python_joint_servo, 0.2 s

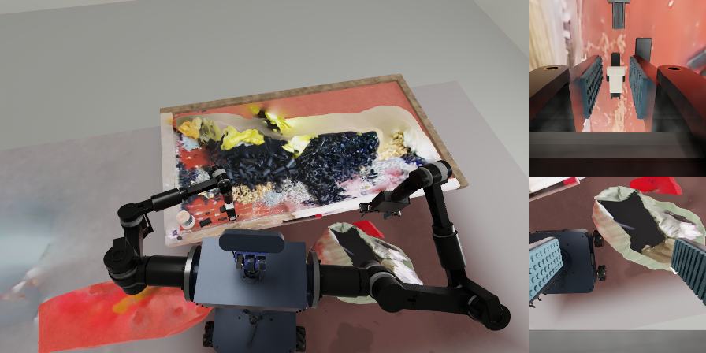R joints 33 -2 -113 103 118 27, 279 -464 367, 3 2 -100, -4 -100 -2, 84. L joints 19 69 -79 106 -80 15, 367 147 26, -1 0 -100, 96 27 0, 25. Camera -129 -31 1429, 47 1 -88, 5 -100 1
right.servo_j([0.571, -0.040, -1.974, 1.803, 2.061, 0.474])
right.gripper.move(0.084)
left.servo_j([0.334, 1.202, -1.387, 1.854, -1.404, 0.262])
left.gripper.move(0.025)

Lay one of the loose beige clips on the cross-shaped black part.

left.servo_j([0.308, 1.195, -1.404, 1.834, -1.419, 0.256])
left.gripper.move(0.029)
